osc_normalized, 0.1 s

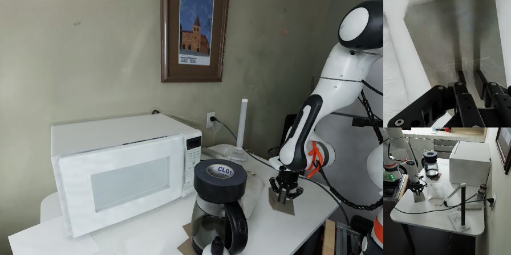R 281 -260 15, 2 -2 -100, -100 3 -2, 20. Camera 191 545 551, 58 -76 -30, -79 -61 4

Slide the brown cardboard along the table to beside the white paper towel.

[-0.004, 0.017, -0.001, 0.000, 0.000, 0.000, 0.55]
